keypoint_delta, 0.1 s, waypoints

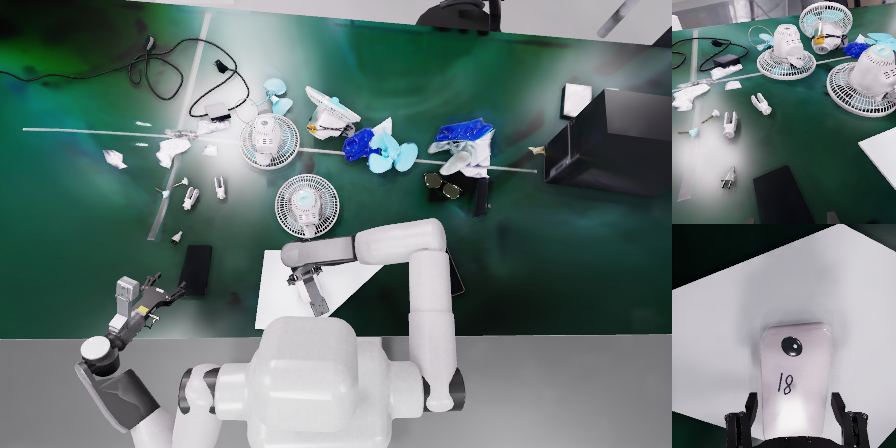R -78 1252 226, 0 100 0, -93 0 -38, 70. L -452 1137 192, 30 58 76, 93 1 -37, 70. Camera 1299, 1 95 31, 100 -1 0

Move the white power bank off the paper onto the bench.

R500505500500500498500499499
